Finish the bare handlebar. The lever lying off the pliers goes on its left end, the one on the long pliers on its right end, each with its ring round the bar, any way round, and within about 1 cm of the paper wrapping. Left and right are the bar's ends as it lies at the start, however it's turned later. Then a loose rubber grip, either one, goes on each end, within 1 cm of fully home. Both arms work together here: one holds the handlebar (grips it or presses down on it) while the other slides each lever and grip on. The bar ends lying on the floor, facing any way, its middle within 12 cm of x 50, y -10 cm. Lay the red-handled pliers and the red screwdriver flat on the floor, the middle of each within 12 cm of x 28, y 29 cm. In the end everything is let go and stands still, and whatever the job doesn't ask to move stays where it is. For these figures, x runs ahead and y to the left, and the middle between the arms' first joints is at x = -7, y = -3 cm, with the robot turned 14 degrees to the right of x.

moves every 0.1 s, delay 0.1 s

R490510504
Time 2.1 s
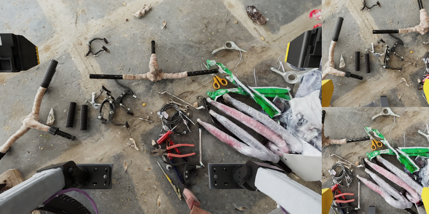C575 R577574300500588547600501499093 L421576298500590545600500501093

R480520509
R471527512
R480516511504502499500
R483512512507504499500
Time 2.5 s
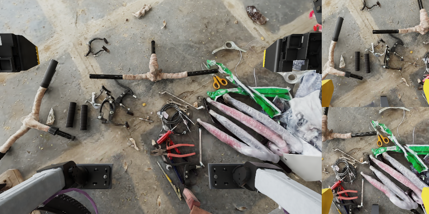C575 R568584302496590543600503503093 L421576298500590545600500501093

R482512514508505498500
R475518515507504499500
R482513514506504499500
R484513516506505499500
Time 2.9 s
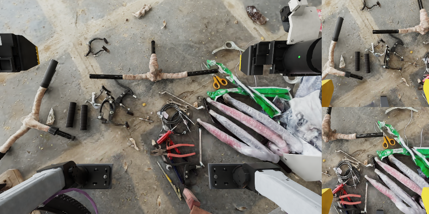C575 R560591304496590544600502505093 L421576298500590545600500501093

R482515517507505499500
R476522518505504499500
R482517515504504499500
R483518518505505499500
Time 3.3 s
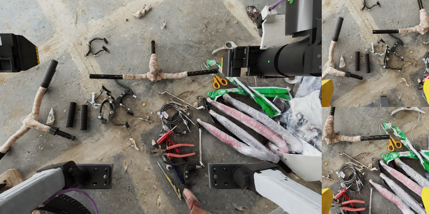C575 R553598307496589545600502505093 L421576298500590545600500501093

R481521519505505499500
R475528519504504499500
R481521517503504499500
R482521518504504499500
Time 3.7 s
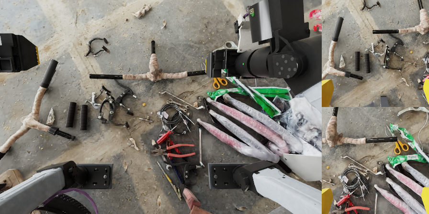C575 R545607311496589546600502505093 L421576298500590545600500501093

R481521519505505499500
R475528519504504499500
R481523515503504499500
R481522516504504499500
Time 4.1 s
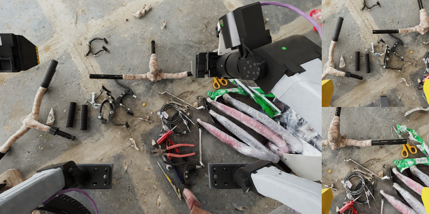C575 R537614314496589546600502506093 L421576298500590545600500501093

R480521517505504499500
R475527519505503499500
R481524515503503499500
R482524515504504499500
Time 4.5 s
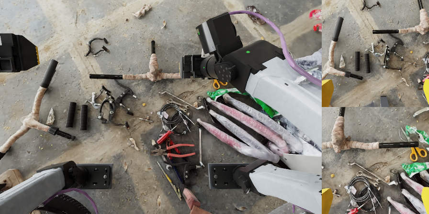C575 R530623318496588547600502506093 L421576298500590545600500501093

R480523516504504499500
R474529517504503499500
R480525514503503499500
R480523516504503499500
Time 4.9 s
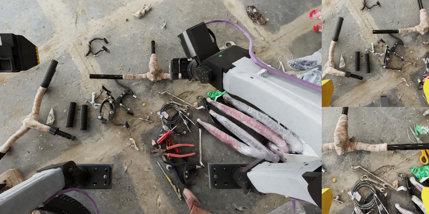C575 R522633321496588547600501506093 L421576298500590545600500501093

R479521518505503500500
R474526520505503499500
R478518518505503500500
R476515521506503500495
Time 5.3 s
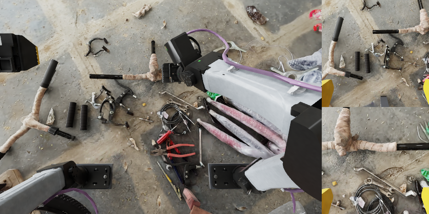C575 R516642322497589546600500507093 L421576298500590545600500501093

R474514523507503501495
R469520525507503501500
R476518518506503500500
R477519518505503500500
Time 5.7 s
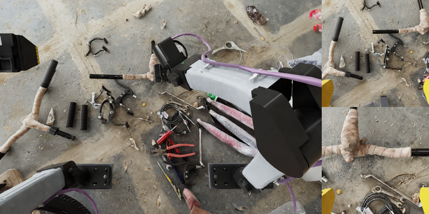C575 R508651326496588548600501507089 L421576298500590545600500501093

R475519520506503500500
R471522523506503500500
R477520517505502500500
R481517515504502499493
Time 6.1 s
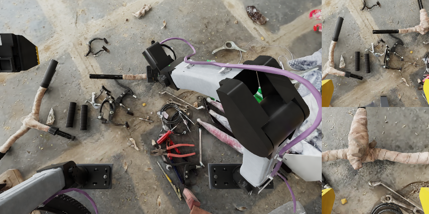C575 R501658330496587549600501507089 L421576298500590545600500501093

R484513515505503499493
R484511516505503500500
R486512512504503499500
R489511510503503499500
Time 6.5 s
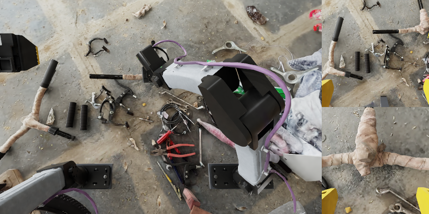C575 R496663333495586550600501507082 L421576298500590545600500501093

R491508510503503499500
R492507509503503499500
R492507508503502499500
R492508508503502498500
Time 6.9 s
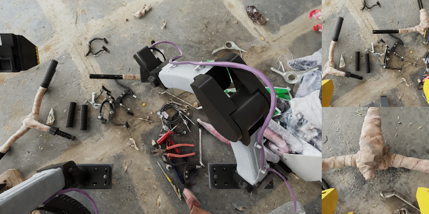C575 R494664334495586550600502507082 L421576298500590545600500501093

R493508507503502498500
R495506507503502498500
R497504506503503498500
R498502506503503498500
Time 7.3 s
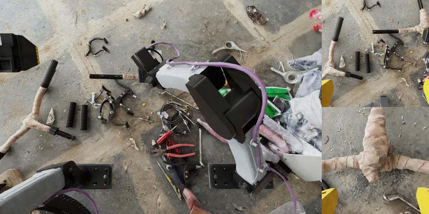C575 R492666335495586551600502507082 L421576298500590545600500501093

R498502505503503498500
R499502504503502498500
R499503504503502498500
R499503503
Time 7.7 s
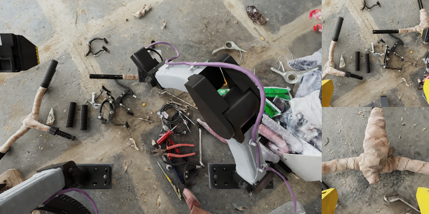C575 R492666335496585552600500506082 L421576298500590545600500501093

R500501503
R500499503
R500498502
hold
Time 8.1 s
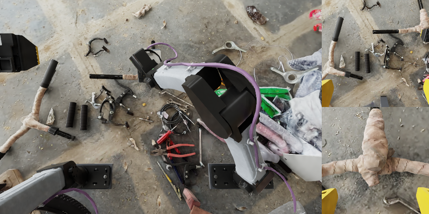C575 R492666336497585553600500505082 L421576298500590545600500501093

hold
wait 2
R500513507
R499526515499500501500
R499530517
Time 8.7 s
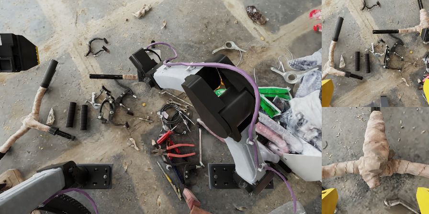C575 R490671338497584554600500505082 L421576298500590545600500501093

R501531516
R502525516
R500518517
R499515514
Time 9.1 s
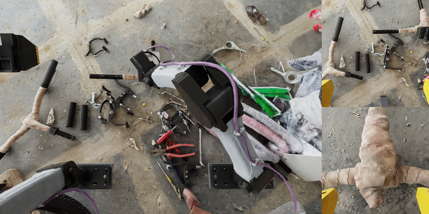C575 R490678342499584554600500503082 L421576298500590545600500501093

R500514511498497501500
R500513509498497501500
R501512507498497501500
R501512505498497501500
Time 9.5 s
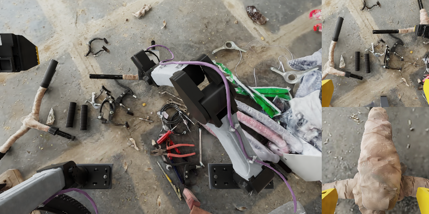C575 R490682345499584554600500503082 L421576298500590545600500501093

R500511505498497501500
R500511505498497501500
R501511506497497501500
R501509504497497501500
